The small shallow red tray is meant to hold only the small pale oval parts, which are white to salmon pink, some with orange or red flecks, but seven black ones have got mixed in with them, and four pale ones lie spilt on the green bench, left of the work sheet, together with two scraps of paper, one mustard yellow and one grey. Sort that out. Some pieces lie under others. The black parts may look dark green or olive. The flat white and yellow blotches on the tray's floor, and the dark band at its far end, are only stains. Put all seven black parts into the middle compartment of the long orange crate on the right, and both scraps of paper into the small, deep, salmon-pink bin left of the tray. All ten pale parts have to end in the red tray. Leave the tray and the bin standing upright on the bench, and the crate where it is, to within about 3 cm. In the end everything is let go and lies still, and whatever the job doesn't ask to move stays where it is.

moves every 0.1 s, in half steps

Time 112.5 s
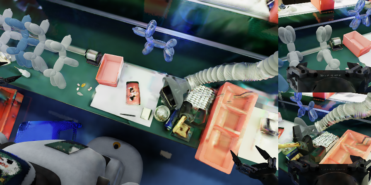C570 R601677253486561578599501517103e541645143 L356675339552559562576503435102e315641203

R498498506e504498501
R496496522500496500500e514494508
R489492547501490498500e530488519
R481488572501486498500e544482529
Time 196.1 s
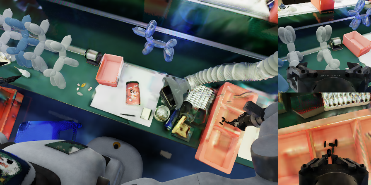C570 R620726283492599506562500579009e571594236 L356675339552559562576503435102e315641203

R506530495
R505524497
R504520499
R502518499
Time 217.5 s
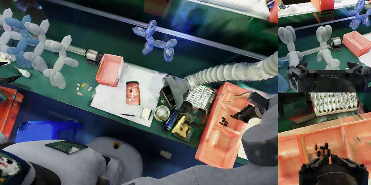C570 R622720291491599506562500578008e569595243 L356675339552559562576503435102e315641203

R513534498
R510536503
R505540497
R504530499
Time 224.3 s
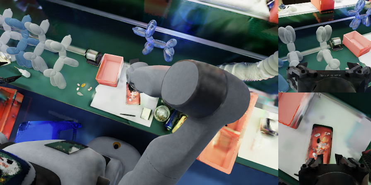C570 R495716327497599516598499520030e529570271 L356675339552559562576503435101e315641203

R468518511501506502500
R471520514502508501500
R469522512e521546521
R480518511500502500500e538552513
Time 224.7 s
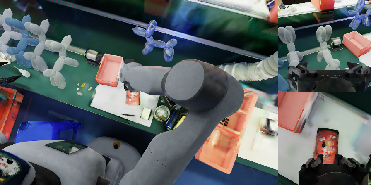C570 R490720329498599517599499517030e533577275 L356675339552559562576503435101e315641203

R483516508499504504500
R490514507
R494514507500504500500e530542504
R494512505e539548501
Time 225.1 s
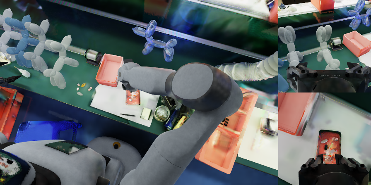C570 R488723331498599517599500514030e537584276 L356675339552559562576503435101e315641203

R491510502
R493508502
R497510503501502498500e520534502
R497510503e525540501
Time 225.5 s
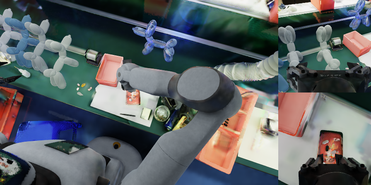C570 R487725331498599517599499513030e541590277 L356675339552559562576503435101e315641203

R494506500
hold
hold
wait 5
R501518504500500500495
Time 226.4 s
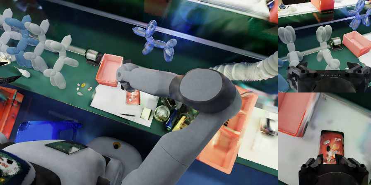C570 R486725331498599517599500513030e542592277 L356675339552559562576503435101e315641203

R500538508500500500495
R498552508499500502493e506554516
R498556508499500502493e510562515
R498548506498502501494
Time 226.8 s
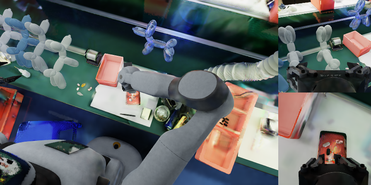C570 R486735333497599517599500513023e543602280 L356675339552559562576503435101e315641203

R496540505
R496528507
R498522501e508532502
R498510501500500500495e511524497
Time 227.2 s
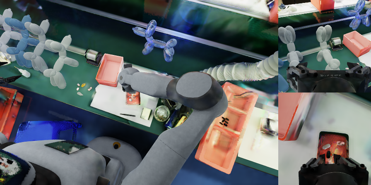C570 R486741334498599516599500513021e543607281 L356675339552559562576503435101e315641203

R496504499500500500495
R498500501502500501493
R498500499500500500493
R499500498500500500493
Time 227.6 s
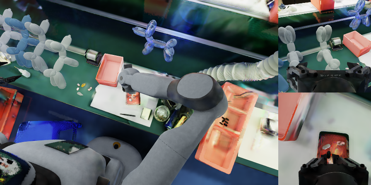C570 R486741335498599517599500513014e544608281 L356675339552559562576503435101e315641203

R498500499500500500494
R498500499500500500495
R498500499500500500495
R498500499500500500495
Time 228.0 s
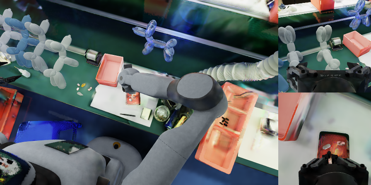C570 R486741335498599517599500513009e544608281 L356675339552559562576503435101e315641203

R498500499500500500495
R500500500500500500495
R501478498500500500506
R501456498
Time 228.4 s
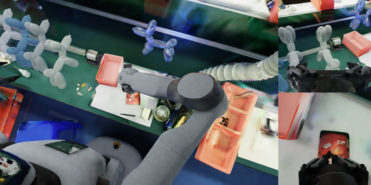C570 R486738334498599516599500513009e544606280 L356675339552559562576503435101e315641203

R513440499502488501500
R526438495502476501500
R538442490500470500500
R543444488500466500500
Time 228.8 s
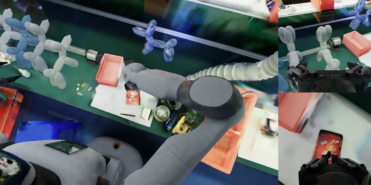C570 R491726332495599516595500532009e549597274 L356675339552559562576503435101e315641203

R543450489500468500500e504430464
R538456490500474500500e489424472
R528474496501486496500
R511492497
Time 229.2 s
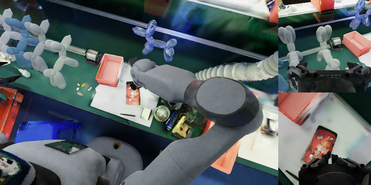C570 R496719331492599515589500545009e549587268 L356675339552559562576503435101e315641203

R503500497
hold
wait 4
R515490490500498500500
R533480478500496500500
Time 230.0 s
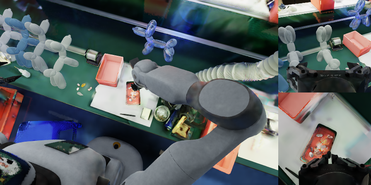C570 R499718329492599515588500547009e550586266 L356675339552559562576503435101e315641203

R546472472500496500500e500448463
R549468466498496499500e491436460
R558466467499494496500
R556468466501494498500
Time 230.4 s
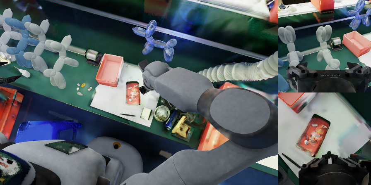C570 R509712323492599514586500551009e551577257 L356675339552559562576503435101e315641203

R554470466500496500500e495450453
R555470468498496499500e480442461
R565472471499494498500
R562476472501496498500
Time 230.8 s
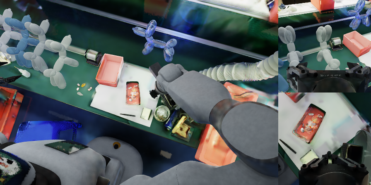C570 R519707317492599513584500554009e552569248 L356675339552559562576503435101e315641203

R560482472500496500500e485462466
R560482472500494500500e469454477
R572484473499496496500
R570486474499496498500
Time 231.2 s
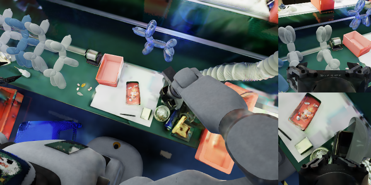C570 R533703309491599512581500558009e549563241 L356675339552559562576503435101e315641203

R569490478e484478485
R570492483500496500500e479478494
R576496480499494496500
R573498484501496498500
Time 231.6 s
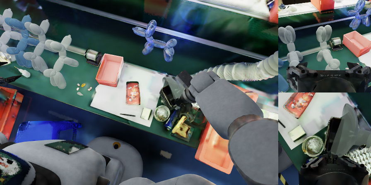C570 R546702305491599511579500562009e548560238 L356675339552559562576503435101e315641203

R570498483500496500500
R573498484
R573500486501498498500
R571500485501496498500
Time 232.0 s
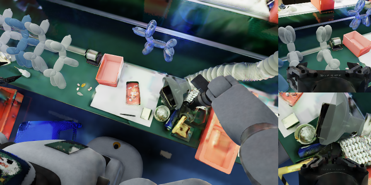C570 R560702301491599510577500564009e552562234 L356675339552559562576503435101e315641203

R571500485501496498500
R573502484501496498500
R573504484500496500500
R571504483500496500500
